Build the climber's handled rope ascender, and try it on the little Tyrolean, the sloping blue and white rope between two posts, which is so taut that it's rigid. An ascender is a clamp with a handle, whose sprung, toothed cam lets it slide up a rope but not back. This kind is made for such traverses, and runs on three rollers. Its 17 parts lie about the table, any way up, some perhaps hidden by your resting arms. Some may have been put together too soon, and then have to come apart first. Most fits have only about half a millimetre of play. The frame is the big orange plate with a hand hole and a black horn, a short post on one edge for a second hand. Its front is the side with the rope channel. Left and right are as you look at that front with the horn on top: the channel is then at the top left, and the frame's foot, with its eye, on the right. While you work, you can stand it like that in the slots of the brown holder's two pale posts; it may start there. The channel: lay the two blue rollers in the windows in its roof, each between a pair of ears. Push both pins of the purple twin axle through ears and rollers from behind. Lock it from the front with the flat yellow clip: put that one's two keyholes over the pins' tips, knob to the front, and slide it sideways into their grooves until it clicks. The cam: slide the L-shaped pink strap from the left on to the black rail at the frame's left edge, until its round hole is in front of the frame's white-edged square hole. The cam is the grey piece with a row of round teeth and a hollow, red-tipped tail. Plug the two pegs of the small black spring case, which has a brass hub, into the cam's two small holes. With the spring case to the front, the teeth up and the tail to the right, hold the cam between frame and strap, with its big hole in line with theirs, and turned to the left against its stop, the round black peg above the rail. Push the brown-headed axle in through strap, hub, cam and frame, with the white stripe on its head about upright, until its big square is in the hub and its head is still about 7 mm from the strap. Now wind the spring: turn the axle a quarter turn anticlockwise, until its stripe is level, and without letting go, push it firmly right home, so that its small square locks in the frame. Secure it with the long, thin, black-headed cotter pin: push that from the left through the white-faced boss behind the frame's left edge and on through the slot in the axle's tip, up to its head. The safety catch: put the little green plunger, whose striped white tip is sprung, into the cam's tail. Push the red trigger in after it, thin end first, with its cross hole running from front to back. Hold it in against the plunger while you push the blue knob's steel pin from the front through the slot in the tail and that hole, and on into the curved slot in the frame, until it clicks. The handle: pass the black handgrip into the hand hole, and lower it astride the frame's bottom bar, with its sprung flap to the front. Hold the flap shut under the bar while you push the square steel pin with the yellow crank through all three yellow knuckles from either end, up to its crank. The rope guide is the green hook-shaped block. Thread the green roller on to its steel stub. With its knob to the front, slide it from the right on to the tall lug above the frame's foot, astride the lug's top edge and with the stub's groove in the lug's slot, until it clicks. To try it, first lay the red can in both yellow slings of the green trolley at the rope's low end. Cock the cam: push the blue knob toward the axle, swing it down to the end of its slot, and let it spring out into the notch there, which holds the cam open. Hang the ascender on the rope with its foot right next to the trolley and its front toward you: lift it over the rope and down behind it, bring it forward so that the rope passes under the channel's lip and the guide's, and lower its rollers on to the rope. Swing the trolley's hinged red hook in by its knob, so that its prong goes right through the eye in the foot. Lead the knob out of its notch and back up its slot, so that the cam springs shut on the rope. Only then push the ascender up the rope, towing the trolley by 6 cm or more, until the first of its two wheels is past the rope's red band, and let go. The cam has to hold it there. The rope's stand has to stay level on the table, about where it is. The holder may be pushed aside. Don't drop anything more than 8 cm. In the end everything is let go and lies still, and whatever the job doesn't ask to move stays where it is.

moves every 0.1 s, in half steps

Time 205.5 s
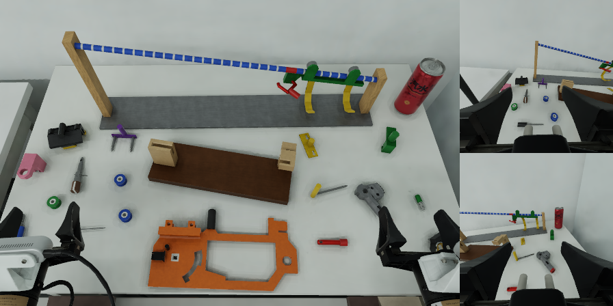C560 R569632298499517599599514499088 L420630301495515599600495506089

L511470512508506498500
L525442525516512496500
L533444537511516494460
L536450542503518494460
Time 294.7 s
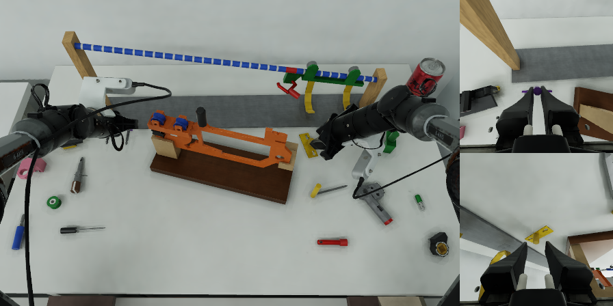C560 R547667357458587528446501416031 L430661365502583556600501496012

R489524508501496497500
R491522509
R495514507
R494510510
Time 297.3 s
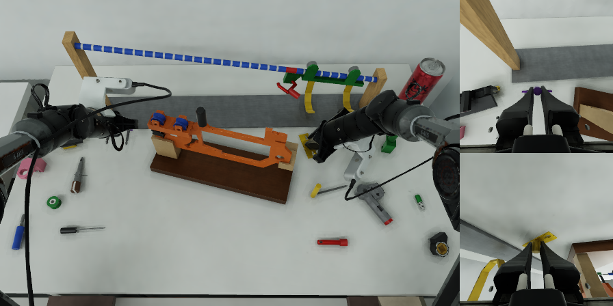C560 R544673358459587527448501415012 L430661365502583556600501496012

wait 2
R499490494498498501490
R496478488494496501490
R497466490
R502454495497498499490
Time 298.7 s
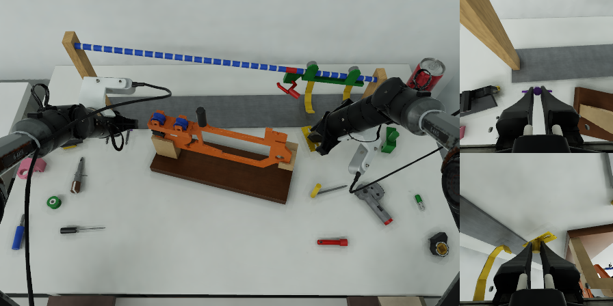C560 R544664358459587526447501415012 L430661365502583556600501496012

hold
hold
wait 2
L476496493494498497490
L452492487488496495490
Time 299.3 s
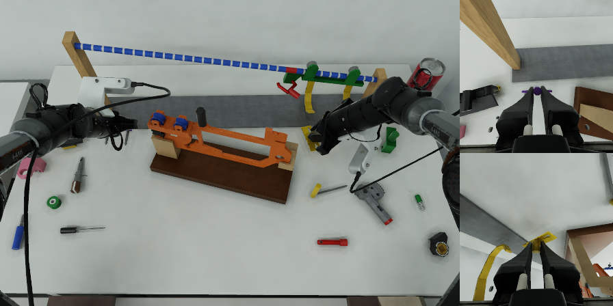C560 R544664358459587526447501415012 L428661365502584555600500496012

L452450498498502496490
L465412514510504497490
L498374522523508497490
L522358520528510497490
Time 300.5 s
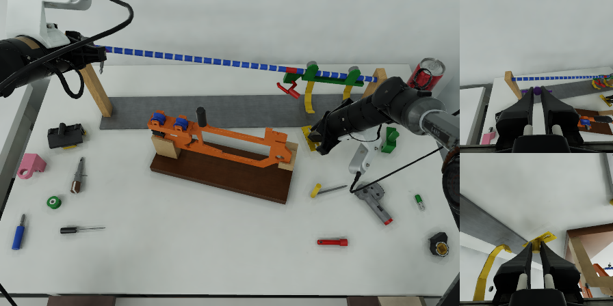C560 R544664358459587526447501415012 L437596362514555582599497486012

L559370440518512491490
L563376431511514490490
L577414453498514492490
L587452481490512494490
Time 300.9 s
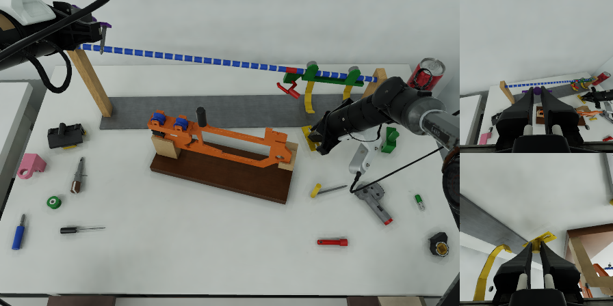C560 R544664358459587526447501415012 L446577351522549585598494479012

L586532525474508502490
L577598561460506510490
L571644574454504515490
L566658569453504518490
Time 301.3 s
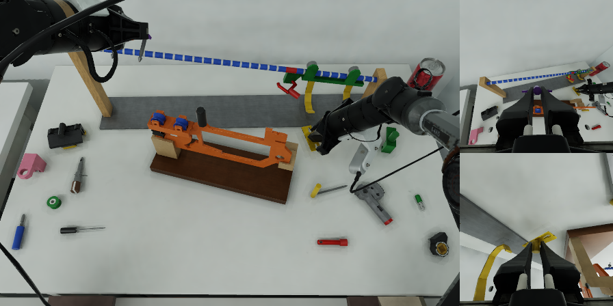C560 R544664358459587526447501415013 L458585355523563574597493476012

L561652556458504520490
L559644548463504520490
L550628535469504519490
L544618527474502516490
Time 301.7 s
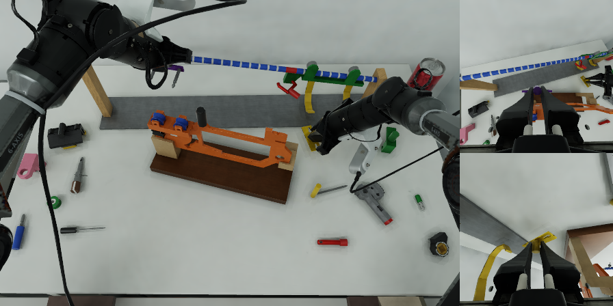C560 R544664358459587526447501415013 L468609363518580557597497475012

L533602516481502512490
L526590511487502509490
L514566501493502508490
L509550495495502507490
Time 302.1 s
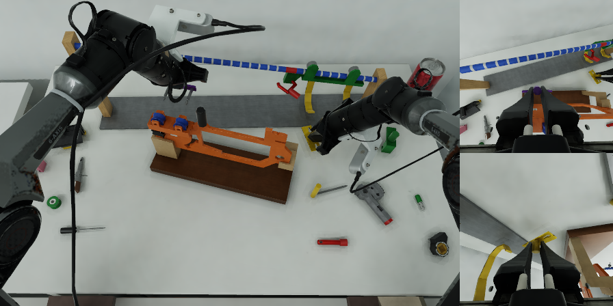C560 R544664358459587526447501415013 L472625365513586549597500474012

L502530490
L501518488
L500512491
L499504494
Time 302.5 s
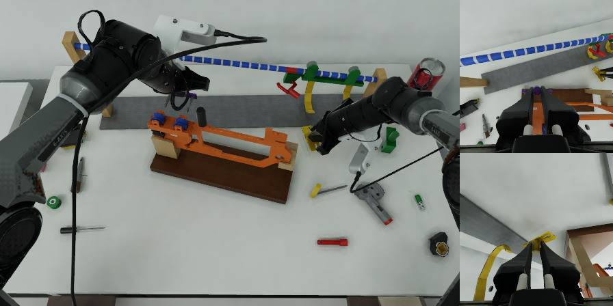C560 R544664358459587526447501415013 L472628363512587548597501474012

L500498496
L501498497
hold
hold
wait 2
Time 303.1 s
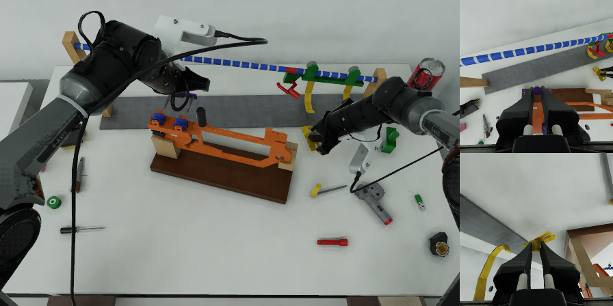C560 R544664358459587526447501415013 L472628363512587548596501474012

hold
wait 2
L498502496
L499502494
L498502492
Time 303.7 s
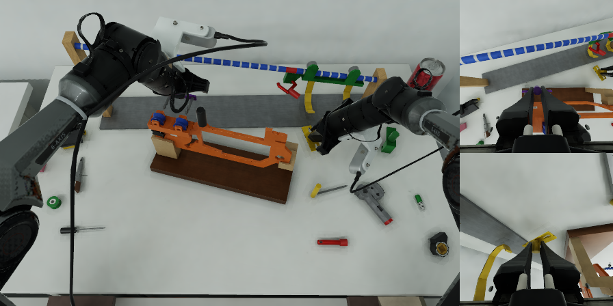C560 R544664358459587526447501415013 L472628362512587548596502474012

L499500494
L499498494
L498498496
L498498496
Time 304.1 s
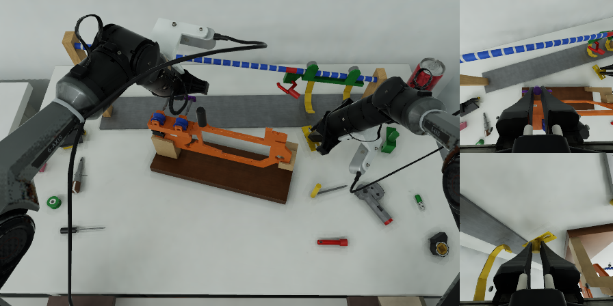C560 R544664358459587526447501415013 L472628361512587548596502474012

L498498496501500497490
hold
hold
hold
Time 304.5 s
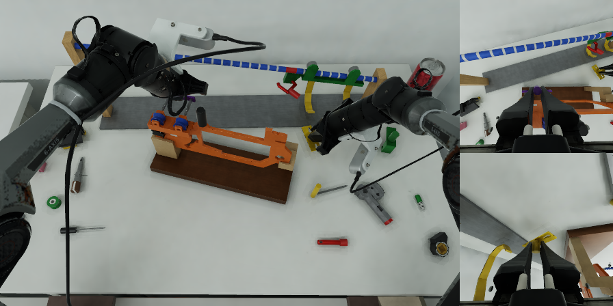C560 R544664358459587526447501415013 L472627361513586549596501473012

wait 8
L500504500
hold
hold
hold
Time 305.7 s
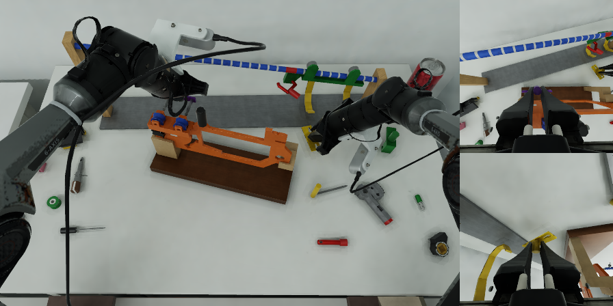C560 R544664358459587526447501415013 L472628361513586549596501473012

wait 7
L499502498
L498502496
L498502496
hold
L498496496
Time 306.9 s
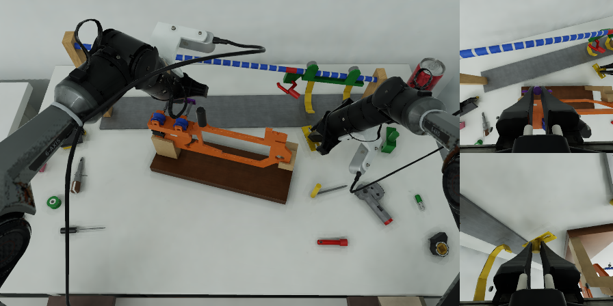C560 R545664358459587526447501415013 L472629360512587548596501473012

L498494496
L497494495
L497494495
L499494494
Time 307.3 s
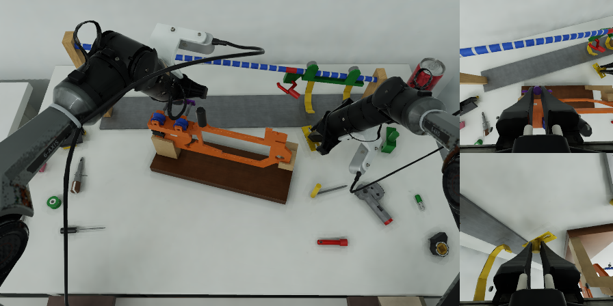C560 R545664358459587526447501415013 L472629360513586549596501473012

L498494492
L498494492
L495492491
L495492491
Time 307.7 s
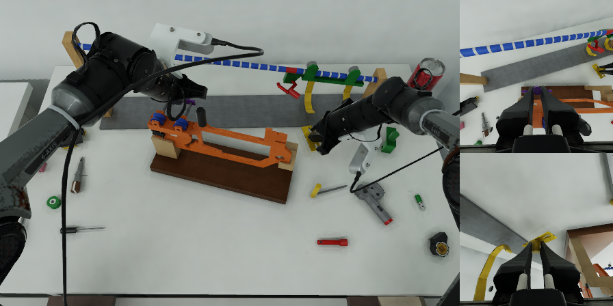C560 R544664358459587526447501415013 L472629360513586549596501473012

L495494491
L495496491
L495496491
L495498491
L495498491
L496498493
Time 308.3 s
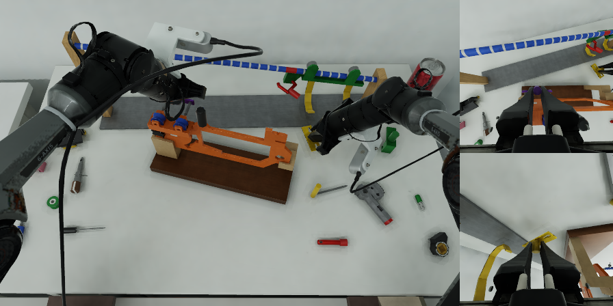C560 R544664358459587526447501415013 L471628359513586550596501473012

L498502496
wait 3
L496506488495500503490
L492510477491500505490
L493510474490500503490
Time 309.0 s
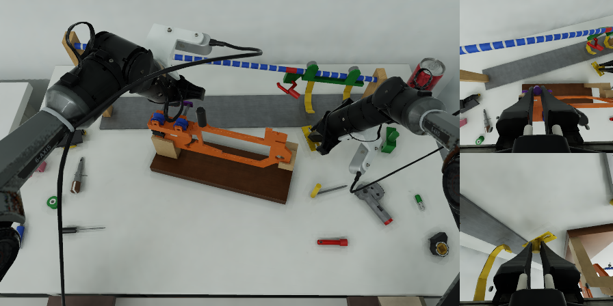C560 R545664358459587526447501415013 L471628357512587548596501473012

L495510478492500502490
L495508482
L493508483
L495508482
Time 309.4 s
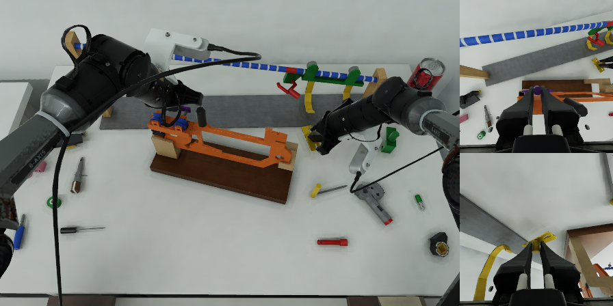C560 R545664358459587526447501415013 L470628354512588546596501473012

L496508484
L495508487
L495508487
L496508484
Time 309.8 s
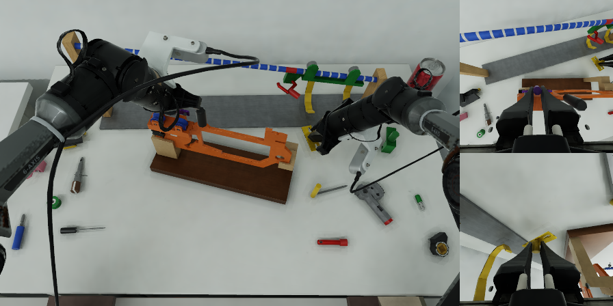C560 R545664358459587526447501415013 L469628353512588547596501473012

L495508482
L495506482
L496504484
L498504488
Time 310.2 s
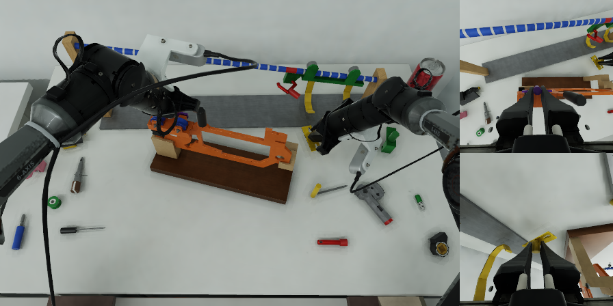C560 R545664358459587526447501415013 L469628351513587547596500474012

L498504488
L498504488
L498504488
L498504488
L498504488
L498504488
L497504490
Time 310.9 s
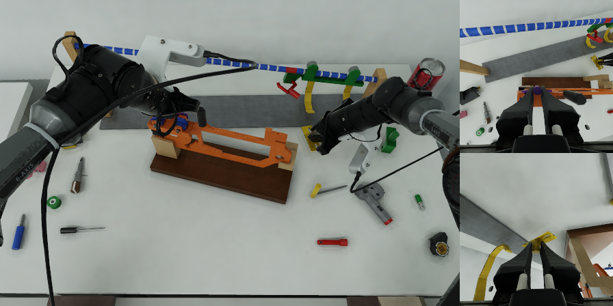C560 R545664358459587526447501415013 L469628351512588547597500474012

L498504492
L501504497
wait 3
R501506481507486492490
R503512462514474484490
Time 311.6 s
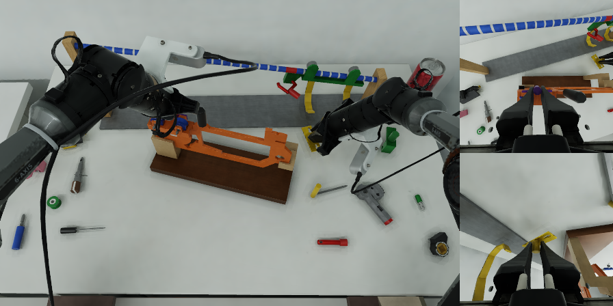C560 R545664357459587526448502415013 L469628350512588546596501474012

R499506439523454474490
R497496427529440469490
R494482429532434467490
R493474436535434468490
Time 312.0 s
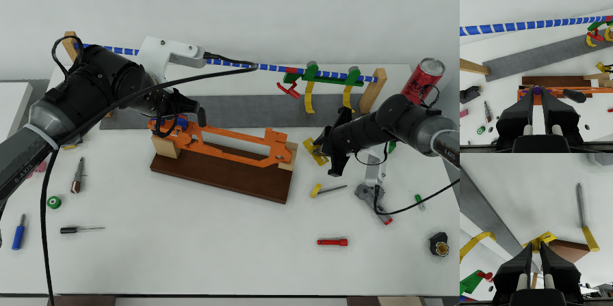C560 R544661346464589529480523405013 L469628350512588547596501474012

R494480446531442472490
R496488454525450475490
R495498457522456477490
R496502459521460475490
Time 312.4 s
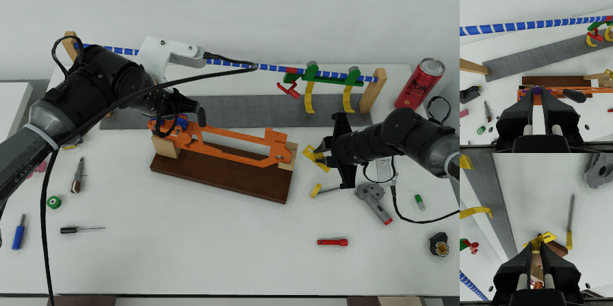C560 R543656338465588533509538408013 L469628350512588547596501474012

R495504460522460477490
R496504462520458478490
R495504464520460478490
R492504468518462479490
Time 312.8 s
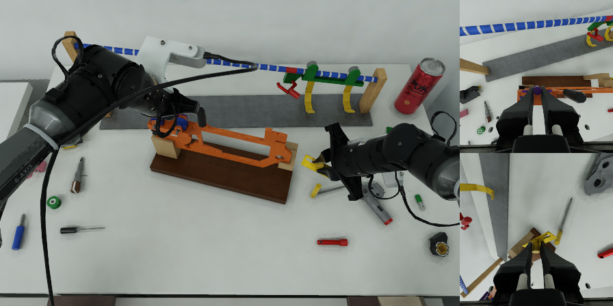C560 R542654333466587535530546416013 L469628350512588547596501474012

R491506471518464479490
R492508472518464479490
R489508474519466481490
R487508475520466483490
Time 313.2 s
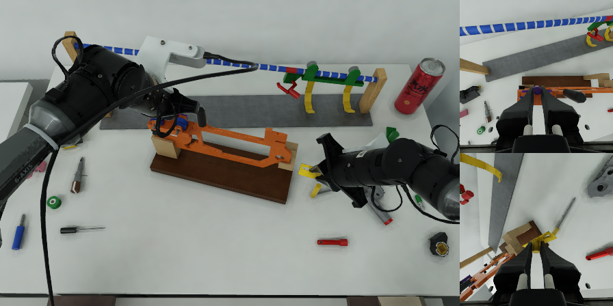C560 R539652327466586538549551429013 L469628350512588547596501474012

R483508480518468483490
R480508483518470486490
R474506489517472489490
R470506491517472489490
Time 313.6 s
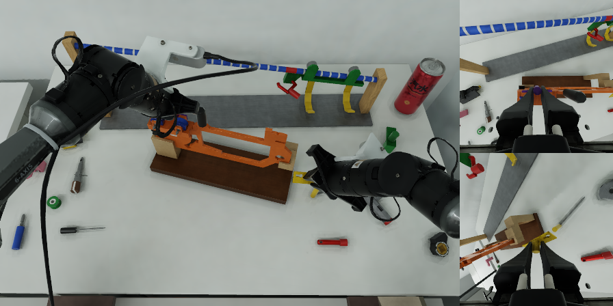C560 R535650323463584540565554447013 L469628350512588547596501474012

R447500485520466494490
R424494481520460496490
R415496481518462500490
R415500484516468501490
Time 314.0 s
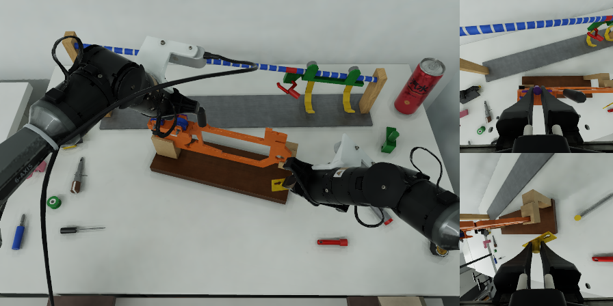C560 R523647318454580539575558468013 L469628350512588547596501474012

R426502494514478501490
R436504502513484502490
R441500513515490503490
R441496522520492503490
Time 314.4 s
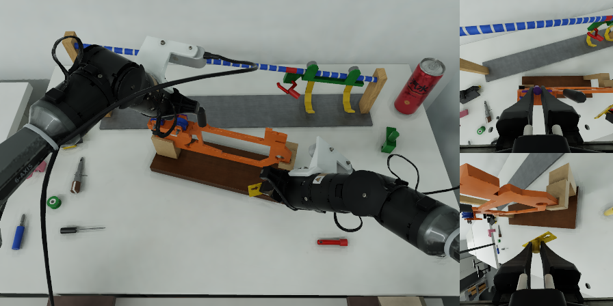C560 R512646316447576539576563481013 L469628350512588547596501474012

R428486531527496504490
R415480536533498507490
R440486532525502505490
R471498527516504501490
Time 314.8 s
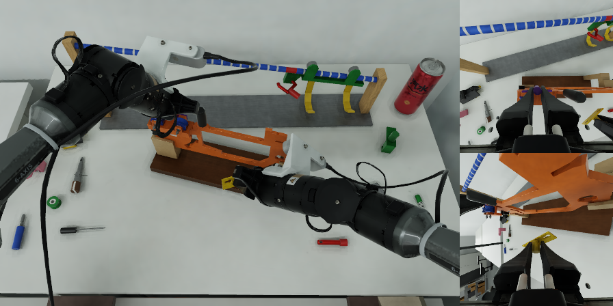C560 R501642318442567546573568491013 L469628350512588546596501474012

R493506522508504498490
R496508518507504496490
R498508517506502494490
R498510517504502495490
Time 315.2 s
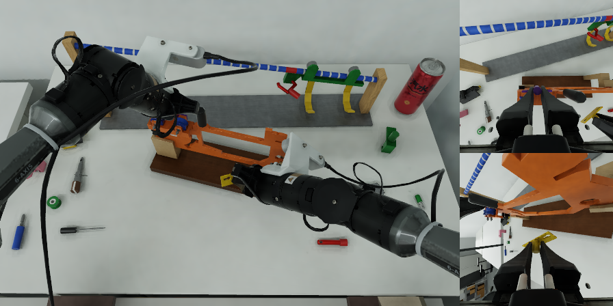C560 R501642319443567548573568491013 L469628350512588546596501474012

R499508512
R499504507
R500500504
hold
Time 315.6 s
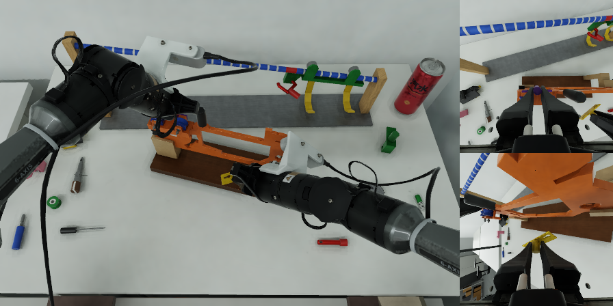C560 R501643320444567549574567492013 L469628350512588546596501474012

hold
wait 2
R469494501508500502490
R440490502516500505490
R437488504517500507490
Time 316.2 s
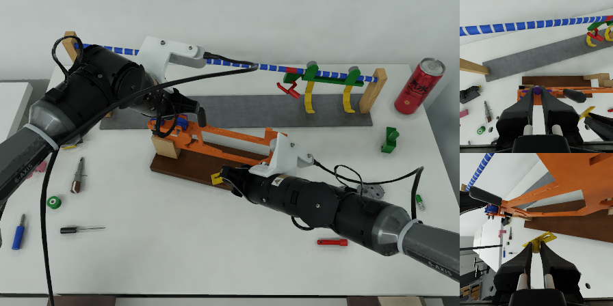C560 R496643320444565551574567495013 L469628350512588546596501474012

R436480511520506508490
R431472519525510509490
R447474519523508506490
R448466525526512507490
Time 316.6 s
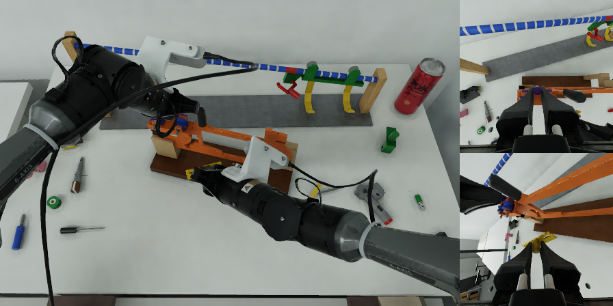C560 R484641322443556560571571500013 L469628350512588546596501474012

R447458533531514506490
R444450539537520505490
R445446541539524504490
R451452535533524503490
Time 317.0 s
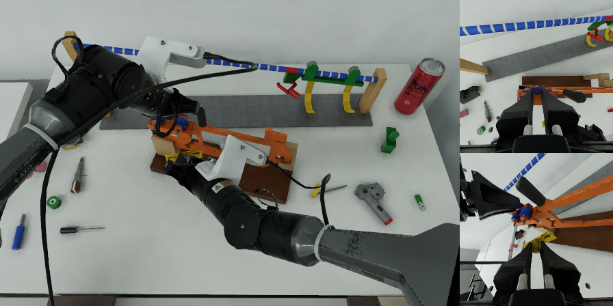C560 R474638327450545574570572504013 L469628350512588546596501474012

R457456530530524500490
R466460520525520500490
R473460517521520500490
R479460516519518501490
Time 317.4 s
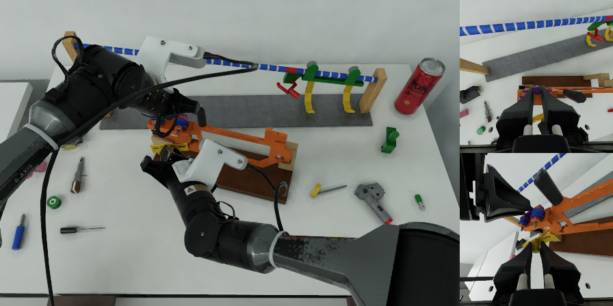C560 R467637330461538584571571501013 L469628350512588546596501474012

R482458514517516502490
R488456511514512501490
R489454510514512501490
R491452509514510504490
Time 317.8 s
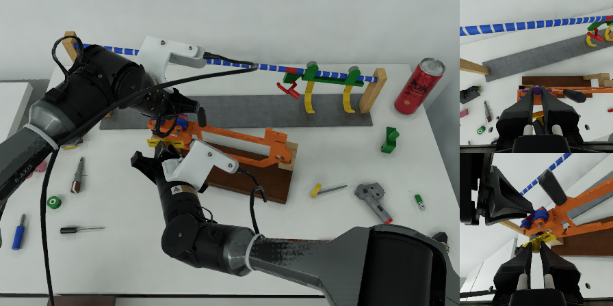C560 R465636332470536588571571495013 L469628350512588546596501474012

R493452508514510504490
R492452506514508504490
R492452506513508502490
R493452504513506502490
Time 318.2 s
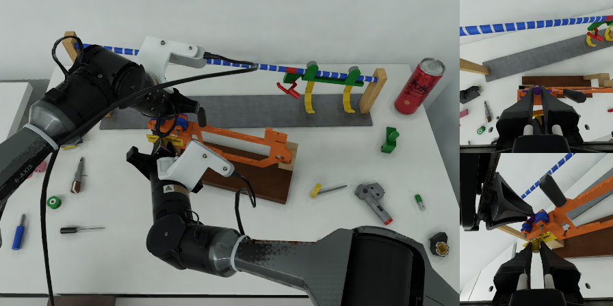C560 R465635333478535591569572489013 L469628350512588546596501474012

R494452506513506502490
R495452503513504502490
R495450503513504502490
R495450503513504502490
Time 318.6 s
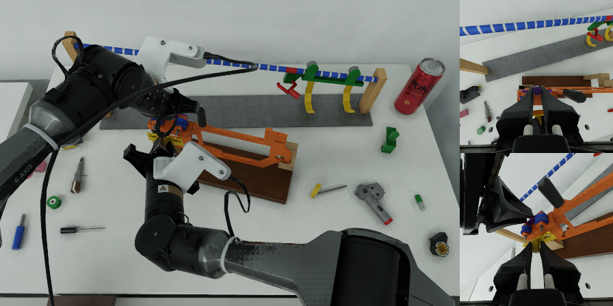C560 R465634333484535592568572484013 L469628350512588546596501474012

R495452503513504502490
R495452503513504502490
R494454501513502502490
R489458501510500502490
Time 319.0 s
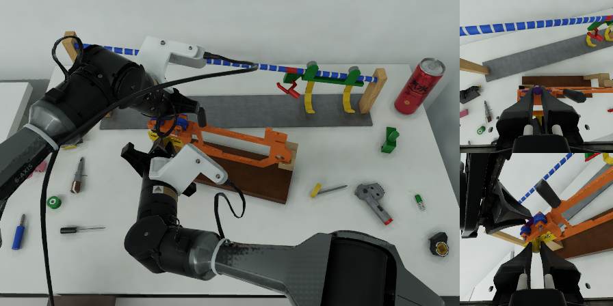C560 R465634333490536593566572479013 L469628350512588546596501474012

R486462499510496502490
R487460500512492501490
R489460501512492501490
R492458502510492502490
